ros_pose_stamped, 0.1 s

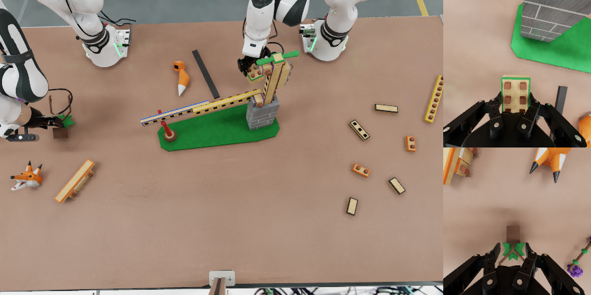R 400 -667 77, -20 1 -98, 3 -100 -1, 62. L 170 156 93, 4 -1 -100, 43 -90 2, 64. Camera 867 30 1046, -34 -1 -94, 2 100 -2
right_pose: {position: {x: 0.4001, y: -0.6673, z: 0.0773}, orientation: {x: -0.995, y: -0.015, z: 0.100, w: 0.005}}
right_gripper: {position: 0.0620}
left_pose: {position: {x: 0.1705, y: 0.1563, z: 0.0928}, orientation: {x: 0.975, y: 0.222, z: 0.019, w: 0.008}}
left_gripper: {position: 0.0642}

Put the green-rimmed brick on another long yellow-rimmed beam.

right_pose: {position: {x: 0.4002, y: -0.6674, z: 0.0773}, orientation: {x: -0.995, y: -0.015, z: 0.100, w: 0.005}}
left_pose: {position: {x: 0.1736, y: 0.1936, z: 0.1090}, orientation: {x: 0.981, y: 0.196, z: 0.001, w: 0.002}}
left_gripper: {position: 0.0238}
